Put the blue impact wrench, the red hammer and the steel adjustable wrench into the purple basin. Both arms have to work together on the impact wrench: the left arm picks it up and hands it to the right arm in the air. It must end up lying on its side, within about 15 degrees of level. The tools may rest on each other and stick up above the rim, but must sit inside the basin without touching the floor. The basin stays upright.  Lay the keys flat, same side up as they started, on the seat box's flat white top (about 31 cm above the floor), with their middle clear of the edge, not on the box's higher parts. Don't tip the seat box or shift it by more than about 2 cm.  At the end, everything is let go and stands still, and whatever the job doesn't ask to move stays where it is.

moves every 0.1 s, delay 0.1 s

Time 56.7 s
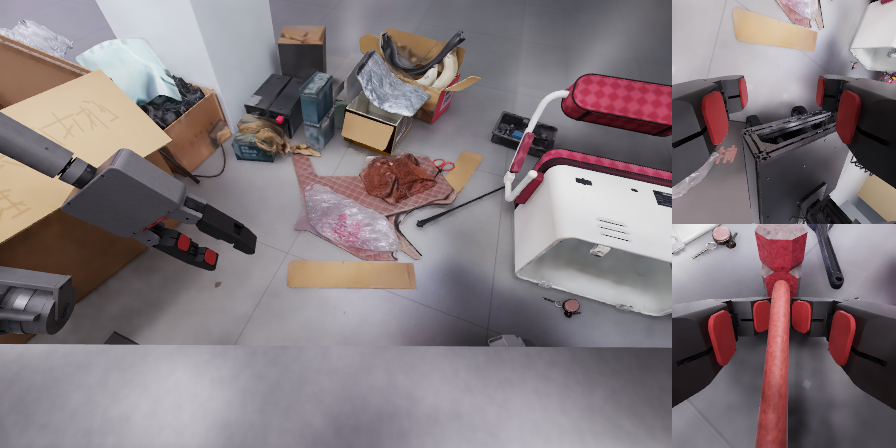C556 R667760291573567516521500402008e613632239 L440648331555584500584445500106e366605287 E500556

R500501500
hold
R501496501500500500496
R502492501
R503489500
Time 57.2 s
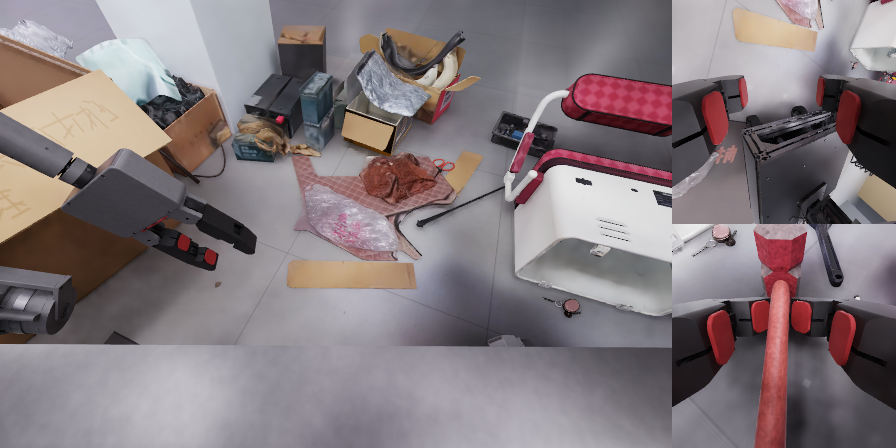C556 R666760290572568516521500402006e614632238 L440648331555584500584445500106e366605287 E500556

R504488501
R504488500
R503487500
R503478500
R503468500
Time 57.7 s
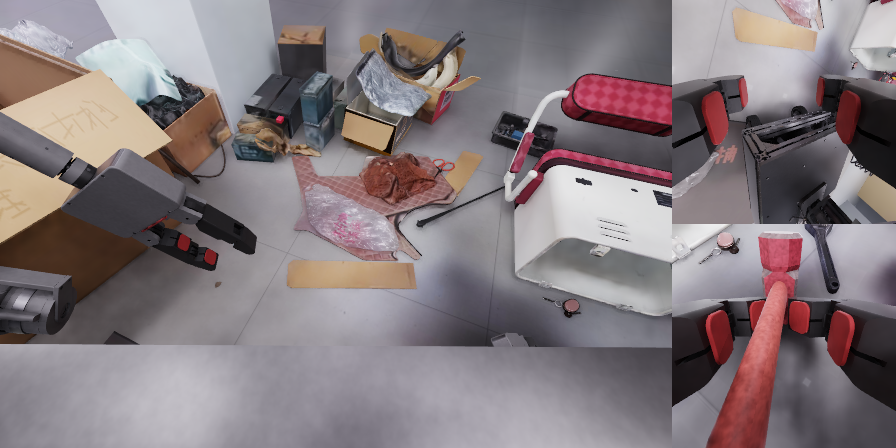C556 R666754290572568516522500402006e620630235 L440648331555584500584445500106e366605287 E500556

R507454496
R509445492
R516449476500505499497
R520458462500510501497
R522473450499514501497
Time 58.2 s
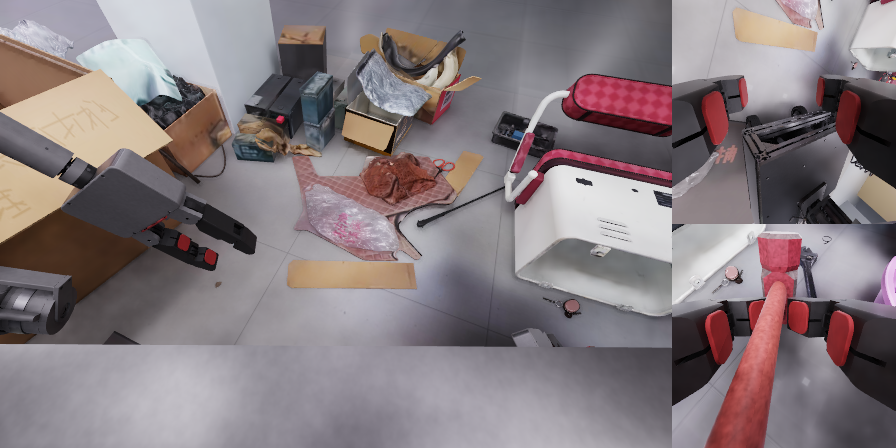C556 R669731284572569513517500402006e632625226 L440648331555584500584445500106e366605287 E500556

R523484445499515501497e509490470
R521491444500514502497e508488466
R521494443500513502497
R521496442500511501497
R520497443501510501497
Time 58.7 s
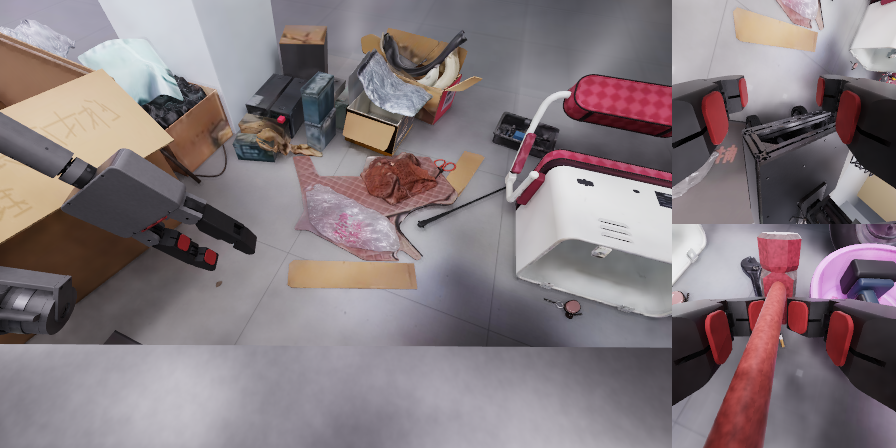C556 R678726258570571496495499400006e638620212 L440648331555584500584445500106e366605287 E500556

R518498442500510501497
R518499442500509501497
R517499442500508501497e506474467
R516499441500508501497e504472467
R515499441500507501497
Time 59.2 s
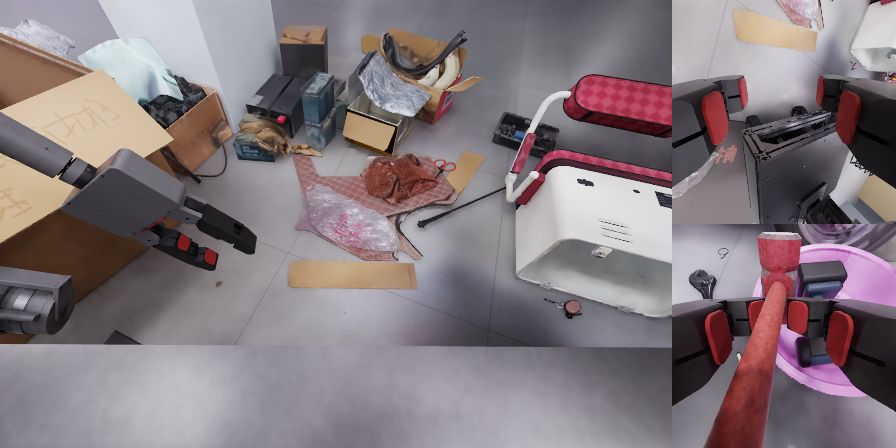C556 R687726226566574484476500403006e645606195 L440648331555584500584445500106e366605287 E500556

R514500440500506500497
R513500441500506500497
R511500441500505501497
R510499443500504500497e497471477
R509499447500503500497e494476479
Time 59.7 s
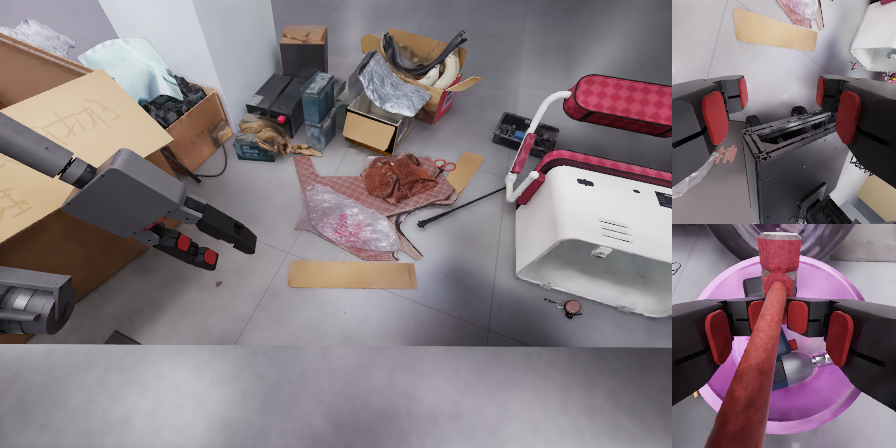C556 R692726198562575477466500406006e647592184 L440648331555584500584445500106e366605287 E500556

R505500461500503500497
R504499473
R503499487
R502499495
hold
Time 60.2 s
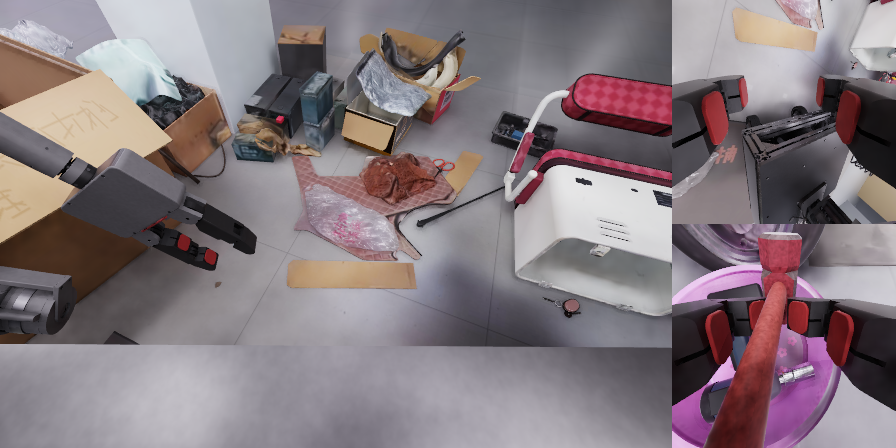C556 R695727180561575475463500407006e645585177 L440648331555584500584445500106e366605287 E500556

hold
R501498500
hold
hold
hold
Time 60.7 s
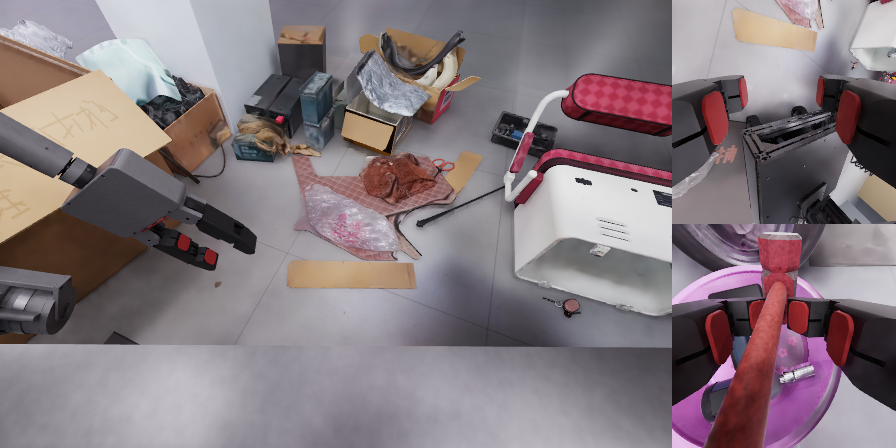C556 R695726181562575475463500407006e644586177 L440648331555584500584445500106e366605287 E500556

hold
R502506496499499497497
R503513493498497494497
R502527494498495492497
R501539496497495491497
R500539500498497494497
R497537502
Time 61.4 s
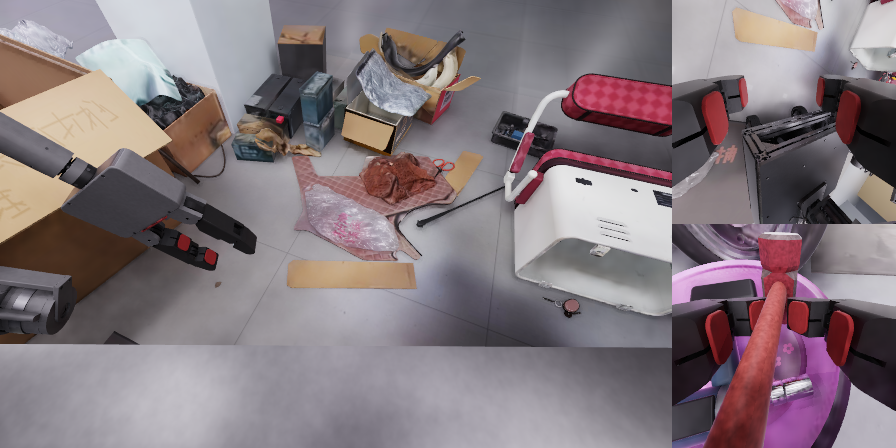C556 R697738177572566476469500405006e634601181 L440648331555584500584445500106e366605287 E500556

R498528502
R499521501
R499511501
R500503501
hold
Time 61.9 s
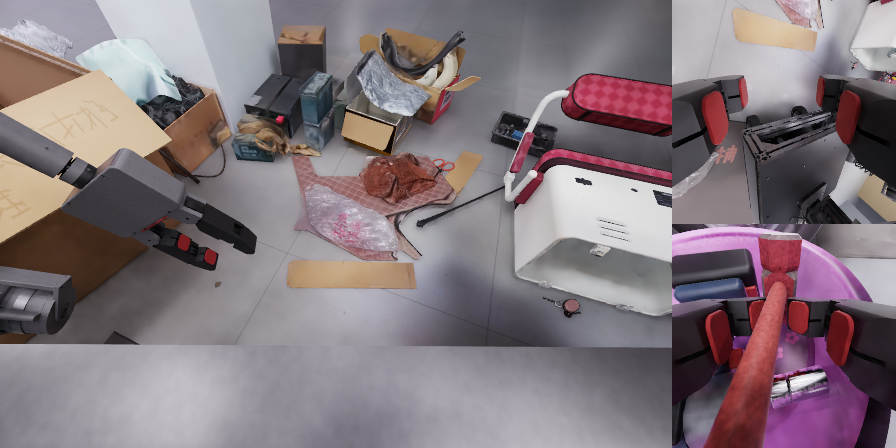C556 R696749178572565477469500405006e628611187 L440648331555584500584445500106e366605287 E500556

hold
R500501500
R500503499
R500504500
R499504500
R499504500
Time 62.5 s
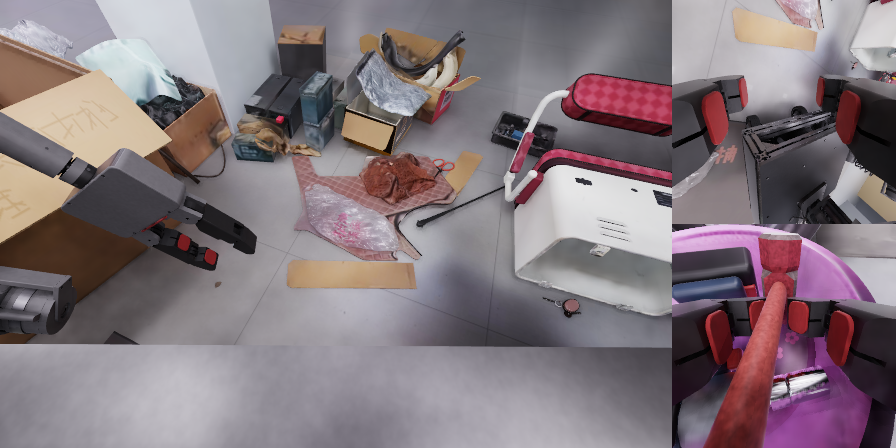C556 R696750178572565477469500405006e628612188 L440648331555584500584445500106e366605287 E500556

R500503500
R500504500
R500504500
R500500500
R500500500
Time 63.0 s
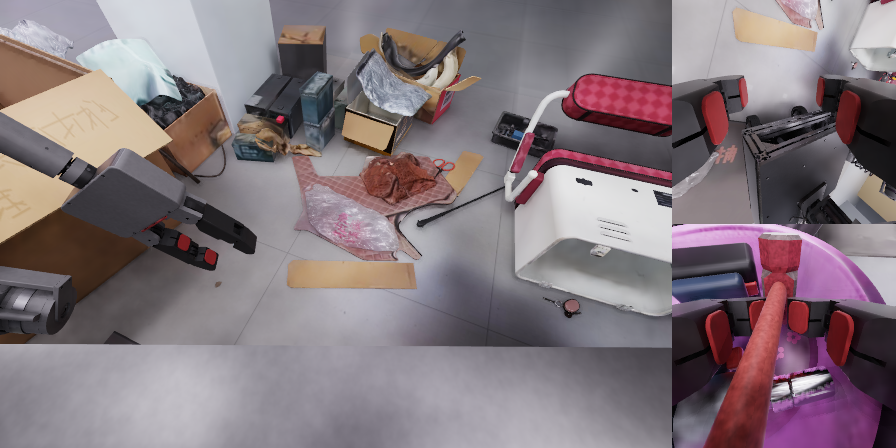C556 R697752178573565477470500405006e627613189 L440648331555584500584445500106e366605287 E500556

hold
hold
hold
hold
R497500501499500498517
R495500502498500496517
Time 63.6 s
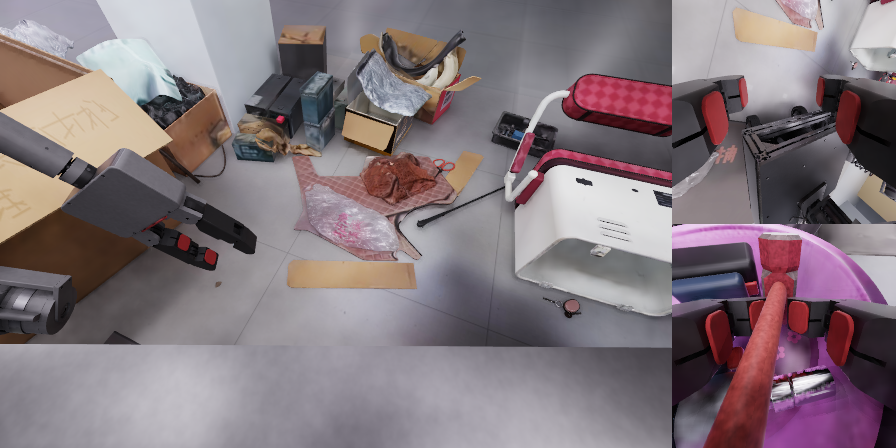C556 R697752178573564477469500405006e627614189 L440648331555584500584445500106e366605287 E500556

R493498503499500496529
R491497503499500496512
R488491504499499497510
R483487505499500498518
R485478504500500501506
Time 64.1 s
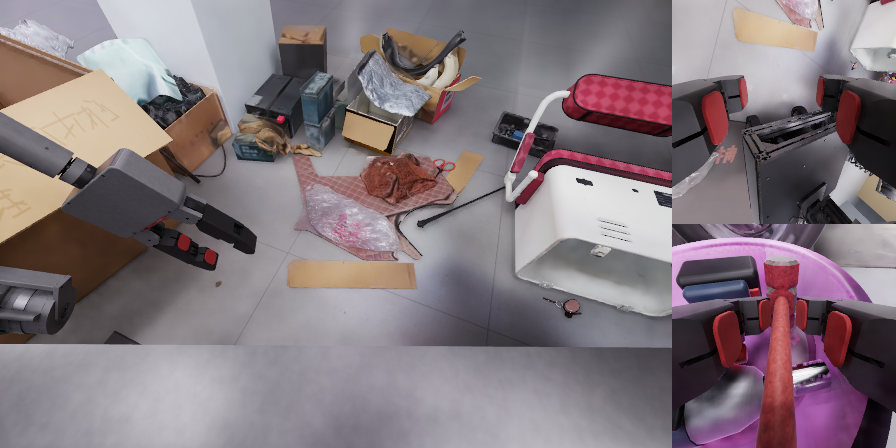C556 R694747179578557475469500405040e622617191 L440648331555584500584445500106e366605287 E500556

R485474505501500504507
R494473501
R499477500500500501512
R499467501
R499454501
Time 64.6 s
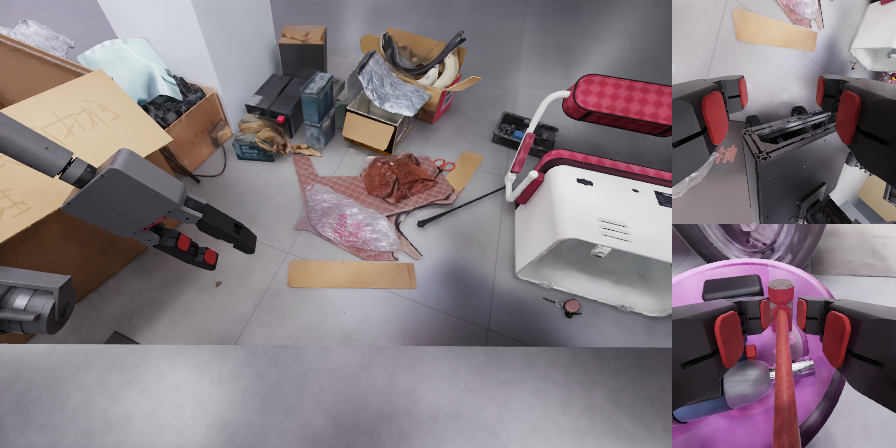C556 R689734180576560475469500405040e627607182 L440648331555584500584445500106e366605287 E500556

R502447509500495500530
R503446519500491501516
R505465532500481503535
R507484542500472504533e521466493
R506496553500470504522e523473501
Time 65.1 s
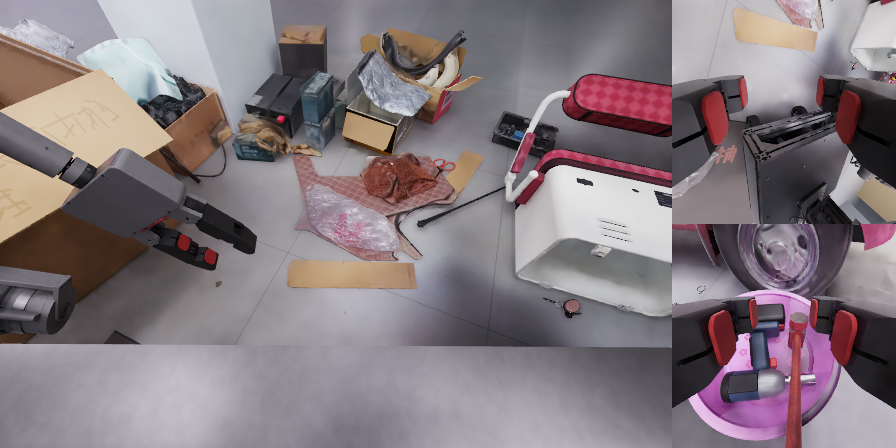C556 R691711188578561486482500402086e636590174 L440648331555584500584445500106e366605287 E500556

R506499560499470504510
R507501565499472504500
R508501567499474504500
R508502568499478503500
R508503567499480502500
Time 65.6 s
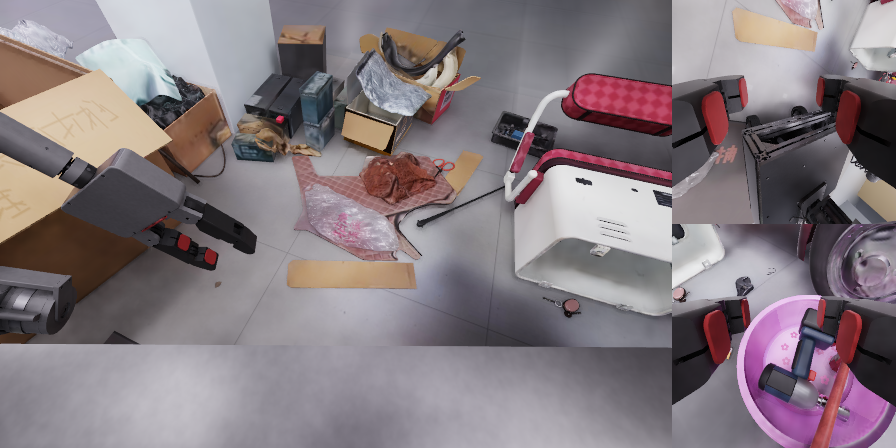C556 R696710222570566527537500407106e653578181 L440648331555584500584445500106e366605287 E500556

R508503567499483502500
R508503567499484502500
R508503567499486502500
R508503567499487502500e517492523
R508503568499489501500e513495521
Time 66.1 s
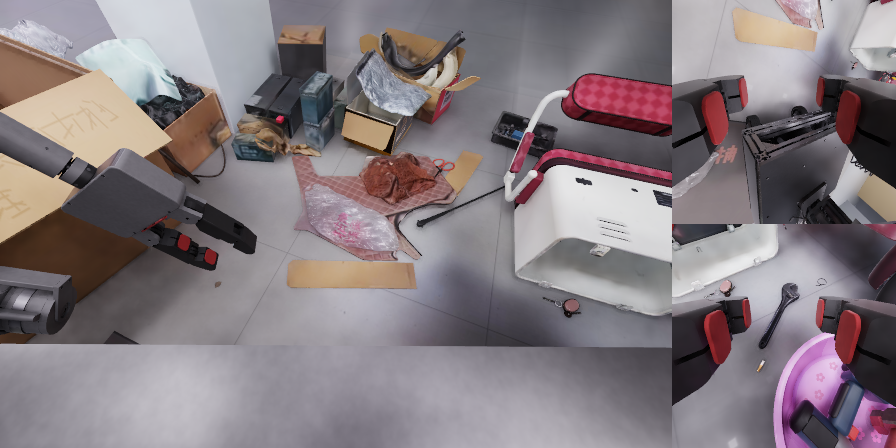C556 R701711256557569545562500421105e665573195 L440648331555584500584445500106e366605287 E500556

R508503567499490501500
R508503567499492501500
R509502567499493501500
R508503567500495501500
R508502567500496501500
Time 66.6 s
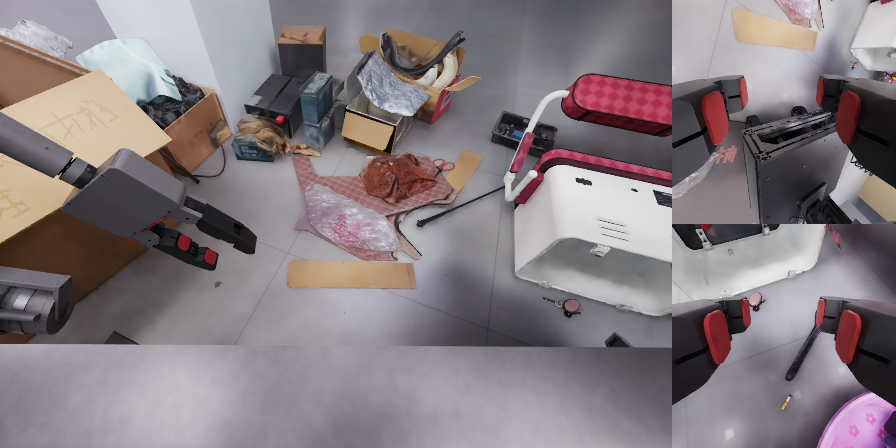C556 R706712291549570552573500431106e671574207 L440648331555584500584445500106e366605287 E500556

R507502568
R508502568e496530521
R507502563e494531522
R503503556
R502502541
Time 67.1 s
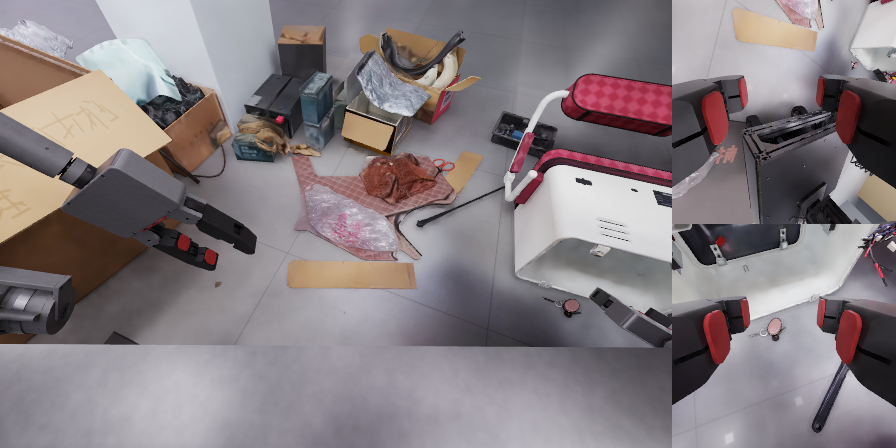C556 R711713324548570552574499433105e670585217 L440648331555584500584445500106e366605287 E500556

R501501529
R499501514
R497501505
R497501501
R498501501
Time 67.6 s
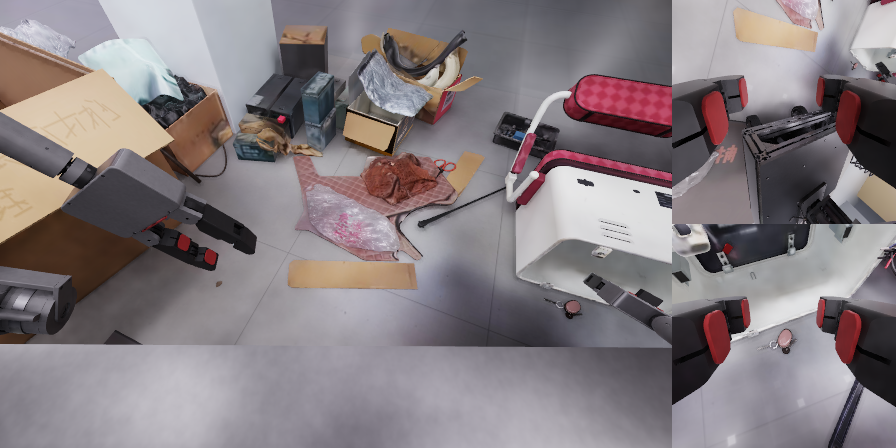C556 R713713334548570553574500433106e669590223 L440648331555584500584445500106e366605287 E500556

R498501501
R498500501
hold
hold
hold
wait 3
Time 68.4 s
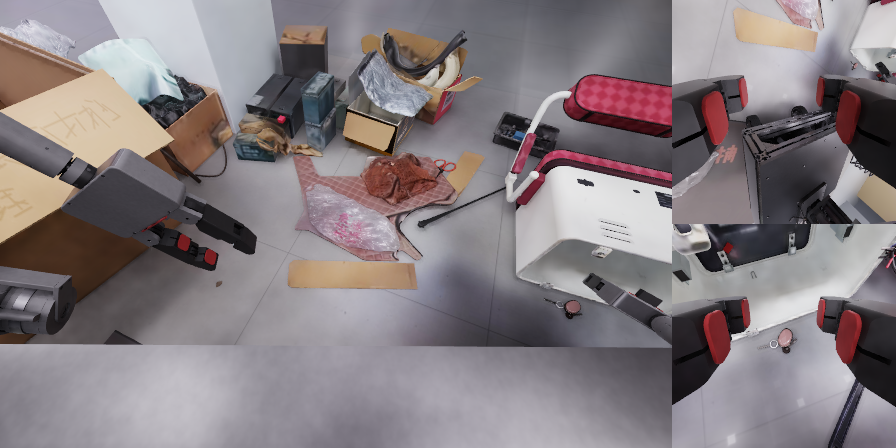C556 R712713334547571553574500433106e669590223 L440648331555584500584445500106e366605287 E500556

R499507500e499508501 L501507499e500507500
R500514500e499515501 L500514500e500514500
R499517500e501519501 L500517500e499518502
R501518500e502520501 L500518500e499520503
R500517500e503520501 L500517500e498520504
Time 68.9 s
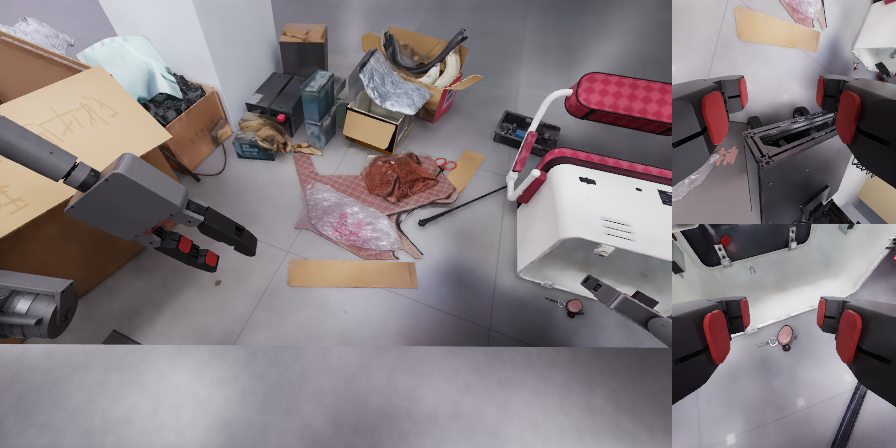C556 R711715330548571552574500432105e666591221 L439649332554584499584446499106e365605288 E500556

R500519500e503521500 L500518500e498522504
R500518500e502520501 L500518500e499521503
R500518500e501519501 L500518500e499519501
R500517500e502519501 L500517499e498519503
R500518500e502521500 L500518499e499521503
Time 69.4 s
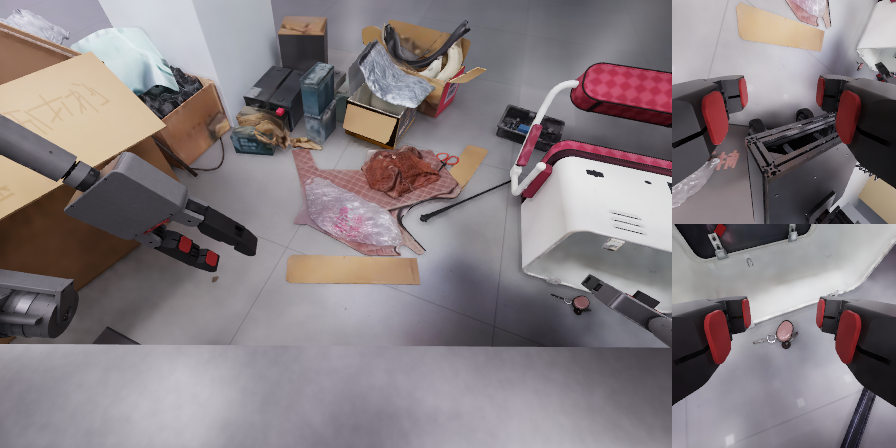C555 R713716335547571552574500433106e670592225 L441650333555584500584445500106e368606289 E500556

R500518500e501520501 L500518500e499520502
R500517500e503519501 L500518500e498520504
R500518500e503520501 L500519500e498521504
R501512500e502514501 L500512500e499514503
R500506500e503508500 L500505500e498508504
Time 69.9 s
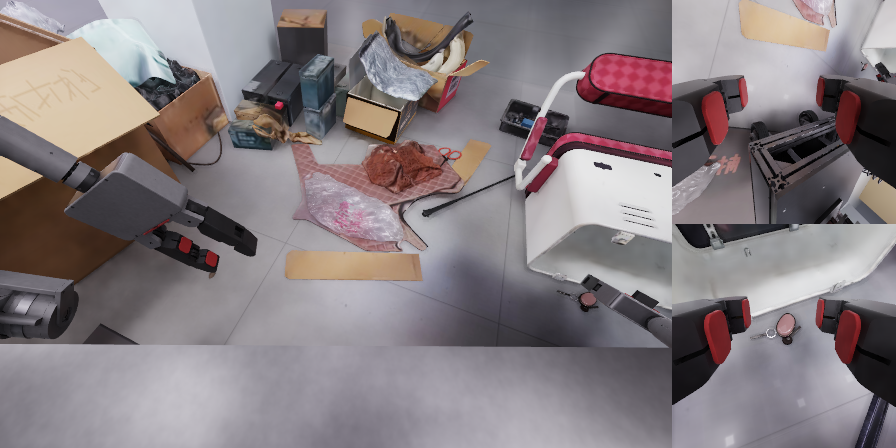C555 R713715333548571552574500433105e668591223 L441649332555584499584445500106e367605289 E500556

R500504500e502506501 L501503501e499505503
R500502500e501504501 L500502500e499503502
R501502500e501504501 L500503500e499504502
R500503500e502505501 L500503500e499504502
R500503500e502505501 L500503500e499505503
